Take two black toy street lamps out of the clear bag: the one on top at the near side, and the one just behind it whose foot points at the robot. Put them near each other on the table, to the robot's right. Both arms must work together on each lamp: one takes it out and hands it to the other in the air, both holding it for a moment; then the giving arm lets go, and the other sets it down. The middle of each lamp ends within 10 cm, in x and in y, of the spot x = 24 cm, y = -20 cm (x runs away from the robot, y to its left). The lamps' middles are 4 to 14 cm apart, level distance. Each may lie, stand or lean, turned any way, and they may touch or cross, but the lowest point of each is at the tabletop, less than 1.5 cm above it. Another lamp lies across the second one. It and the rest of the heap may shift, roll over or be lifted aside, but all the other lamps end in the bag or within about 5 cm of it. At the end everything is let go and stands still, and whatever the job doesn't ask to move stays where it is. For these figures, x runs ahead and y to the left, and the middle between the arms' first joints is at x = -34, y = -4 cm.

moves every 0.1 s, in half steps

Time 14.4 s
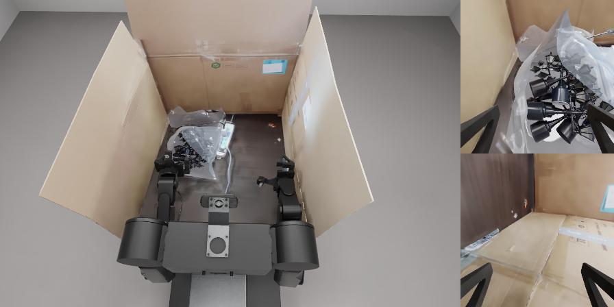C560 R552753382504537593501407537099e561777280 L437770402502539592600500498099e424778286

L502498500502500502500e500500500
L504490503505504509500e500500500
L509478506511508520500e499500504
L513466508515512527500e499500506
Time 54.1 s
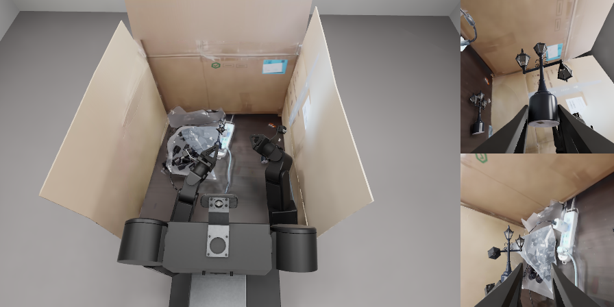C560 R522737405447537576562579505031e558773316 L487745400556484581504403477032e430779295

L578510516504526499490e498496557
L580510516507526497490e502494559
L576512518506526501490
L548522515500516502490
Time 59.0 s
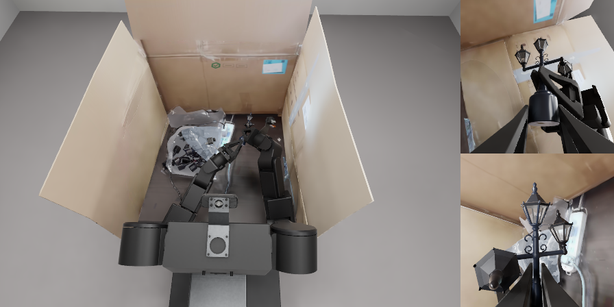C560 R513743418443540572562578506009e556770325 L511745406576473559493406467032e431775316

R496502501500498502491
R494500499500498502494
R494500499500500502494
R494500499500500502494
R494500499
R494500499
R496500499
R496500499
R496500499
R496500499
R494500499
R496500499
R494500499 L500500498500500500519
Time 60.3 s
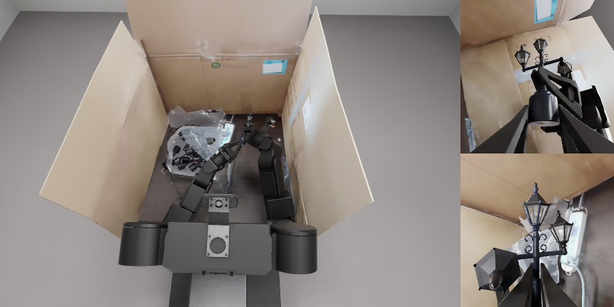C560 R513744418443540571562578506007e556770325 L511746406576474559493406467032e431775316

R496500499 L500500498500500500519
R494500499 L500498498500500500518
hold
R504502501
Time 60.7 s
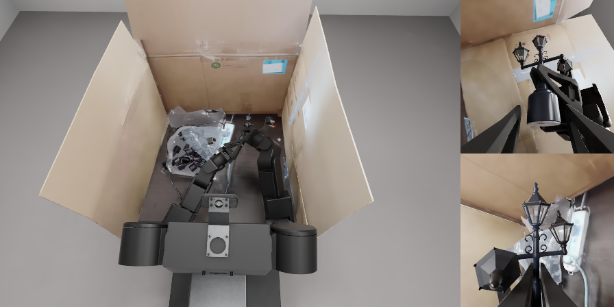C560 R511743418442539571561579507007e555770325 L512745406577474558493406467050e431775316

hold
R504502501
L494504497
L491504494
L480510484
L469516478
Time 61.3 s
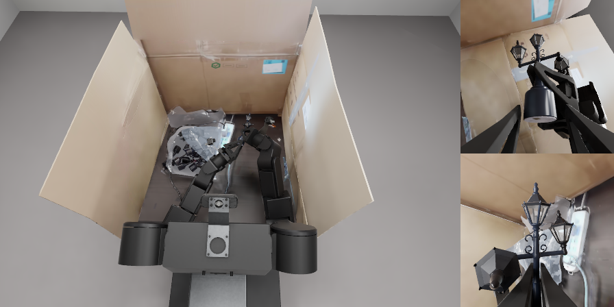C560 R511743418442539571561579507007e555770325 L511745404577473558492406466050e430776314

R502508502501502494494 L452520475
R503514507502502490494 L441518479
R501530514501504482494 L442510486
R500542522500508476494 L447506491
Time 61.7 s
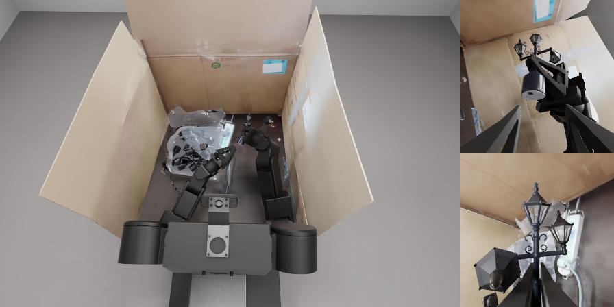C560 R512747420447542574567574505007e555770325 L503747400577474558492406467050e424776309

R503558527497510471494 L460504495
R509562532498510465494 L466504498
R512562535496510463494 L478504500
R516562535494512462494 L483504503
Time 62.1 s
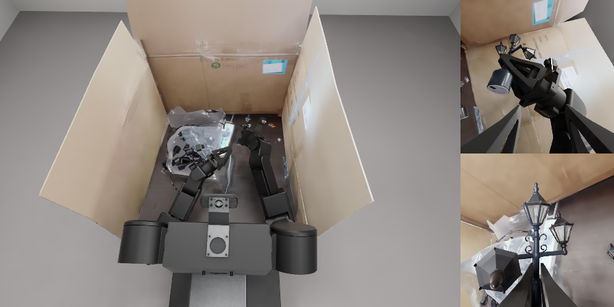C560 R512756425462552576580560500007e556768327 L499747399577473558493406467050e422776307

R518562536492514464494 L487504504
R518562534490512466494 L487506504
R518560534488512467494 L487506504
R518558534486512467494 L487506504
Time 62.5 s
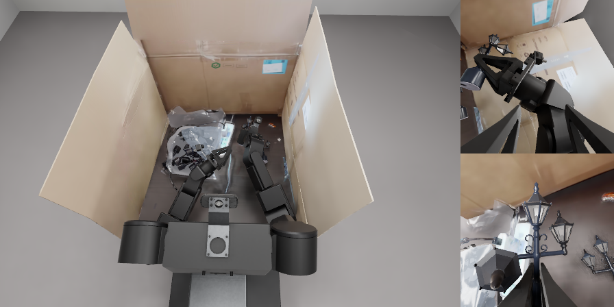C560 R517770432486565575592536486007e555765334 L499747399577473558493406467050e422776307

R518556534484510467494 L489506502
R514556533483510469494 L494506501
R511556530481510470494
R510556526479508472494
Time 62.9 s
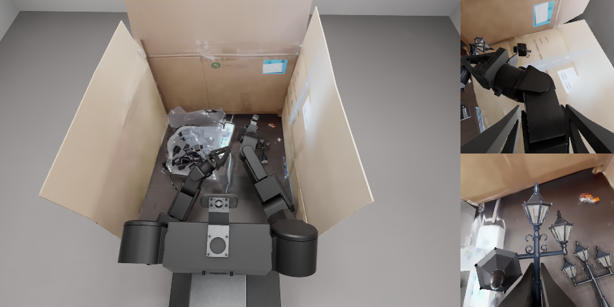C560 R521779438505573568596517476007e554760341 L498748399576474559493406467050e421776306

R508552524480506478494
R511548520483504483494
R506546513483502491494
R500544510485500495494
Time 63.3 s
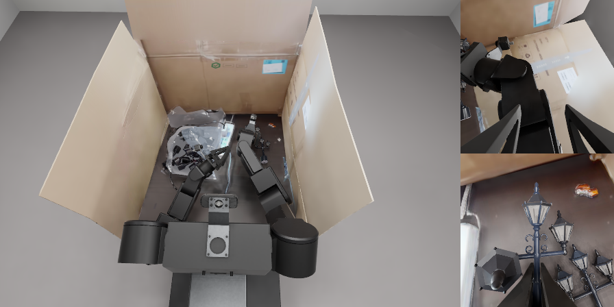C560 R524789441516580558596502471007e551755347 L498748399576474559493406467050e421776306

R495536507488500500494
R493530507489500504494
R493520505491500505494
R499510506495502503494
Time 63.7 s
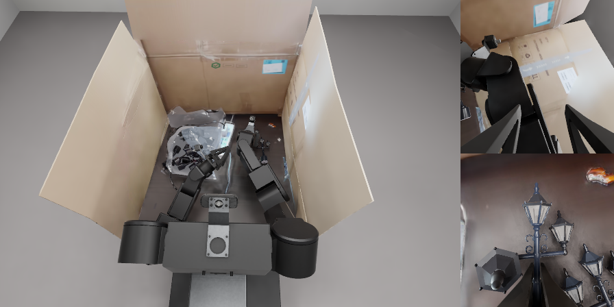C560 R524796442516584552596499472007e549754350 L498748399576474559493406467050e421776306

R497500506
R493498503
R493498503
R493498503
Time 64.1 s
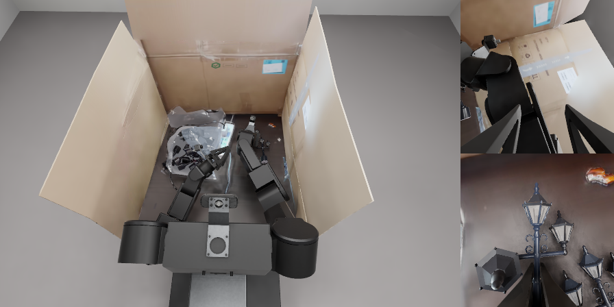C560 R524796442516584551596499471007e548753350 L498748399576474559493406467050e421776306

R493498503500500502520
R494498501500500502520
R496498501500500500516
R500496502
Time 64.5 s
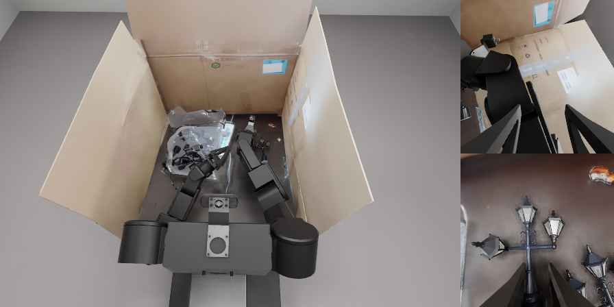C560 R523796442515585551596500471025e548753350 L498748399576474559493406467050e421776306

hold
hold
hold
R500494498
R499488494
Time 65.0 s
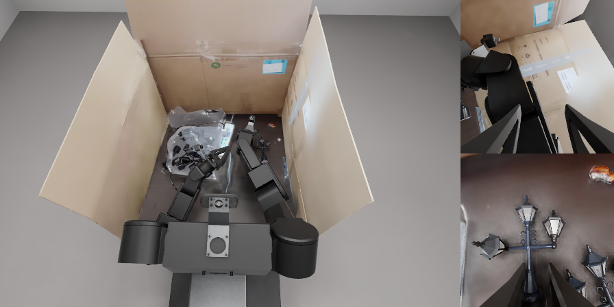C560 R523796442515585550596500471025e548753350 L498748399576474559493406467050e421776306

R499474486506500499500
R500460480513498496500
R498456467519496493500
R513464462520498491500
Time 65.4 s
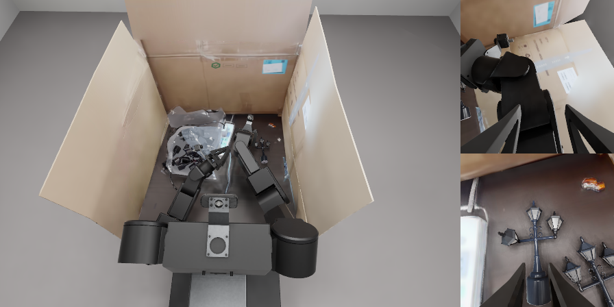C560 R520788440515581557596502471025e548755348 L498748399576474559493406467050e421776306

R516470464518500493500
R513470474516500493500
R508474479516498493500
R510482479512498492500
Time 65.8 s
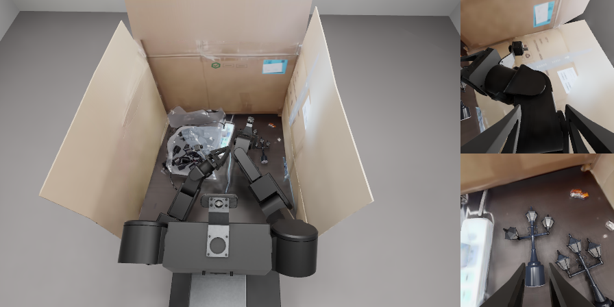C560 R521781435518573566596502471025e551759343 L498748399576474559493406467050e421776306

R514492478509498494500
R515496482507498493500
R515498486505500495500
R513498486505500495500
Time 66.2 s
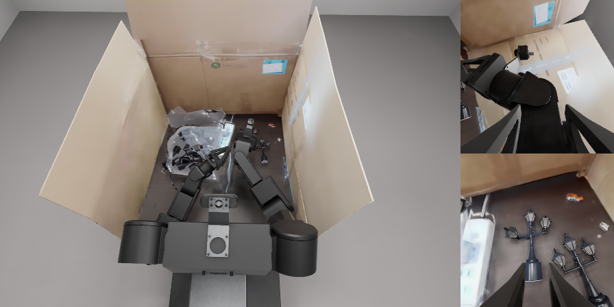C560 R521779433519570569596503471025e553761341 L498748399576474559493406467050e421776306

R513494484507500493500
R513494482507500493500
R513502486503498494500
R512504492
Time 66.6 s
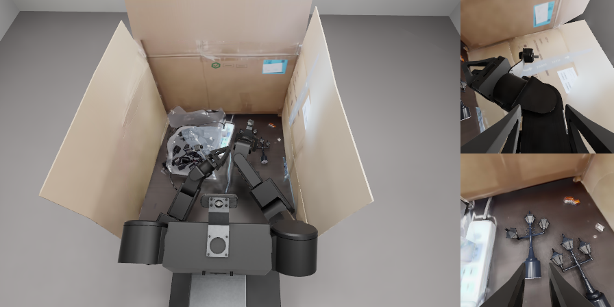C560 R521777431520567571596503471025e553762339 L498748399576474559493406467050e421776306

R514506492
R514508492
R513508494
R514508492
R509508494
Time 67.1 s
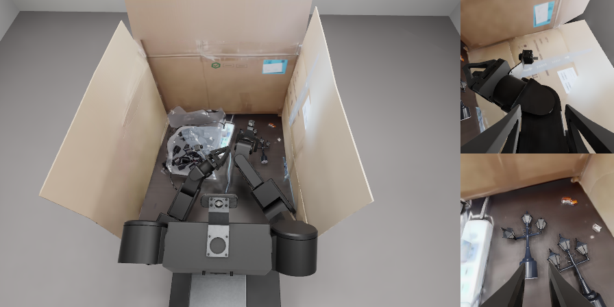C560 R523778431521567571596501471025e554762339 L498748399576474559493406467050e421776306

R503504496
hold
hold
hold
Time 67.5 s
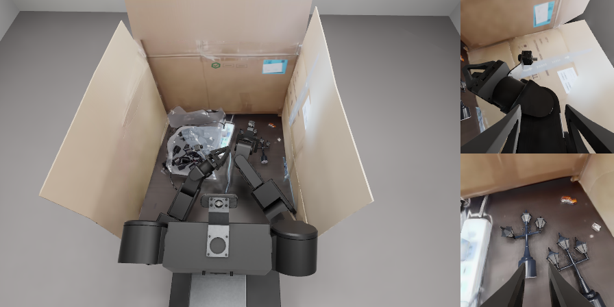C560 R523778431521567571596501471025e555762339 L498748399576474559493406467050e421776306

hold
hold
hold
hold
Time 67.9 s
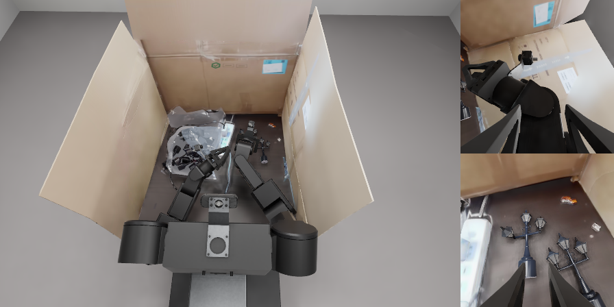C560 R523778431521567571596501471025e555762339 L498748399576474559493406467050e421776306

hold
hold
hold
hold
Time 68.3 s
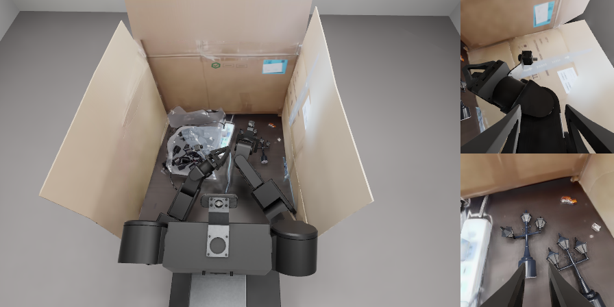C560 R523778431521567571596501471025e555762339 L498748399576474559493406467050e421776306

done
